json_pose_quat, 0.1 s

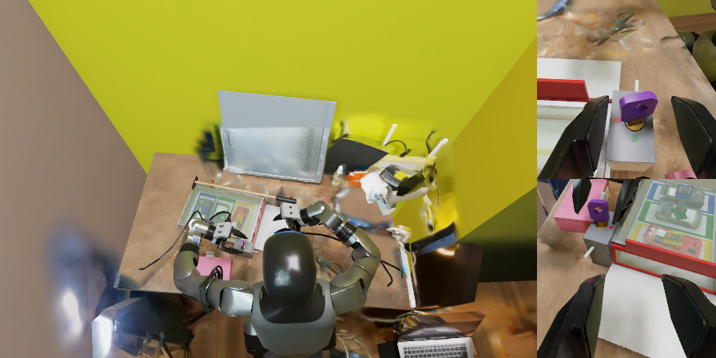R 263 26 135, -6 85 -53, 100 6 -2, 43. L 214 146 97, -25 -87 -41, -96 26 4, 49. Camera -143 41 1156, 50 1 -87, -3 -100 -2
{"right": {"position": [0.263, 0.026, 0.135], "rotation": [0.359, -0.602, -0.634, -0.326], "gripper": 0.043}, "left": {"position": [0.214, 0.146, 0.097], "rotation": [0.441, 0.519, -0.661, 0.315], "gripper": 0.049}}

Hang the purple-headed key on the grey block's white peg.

{"right": {"position": [0.264, 0.026, 0.135], "gripper": 0.044}, "left": {"position": [0.220, 0.157, 0.111], "rotation": [0.427, 0.523, -0.662, 0.324], "gripper": 0.050}}
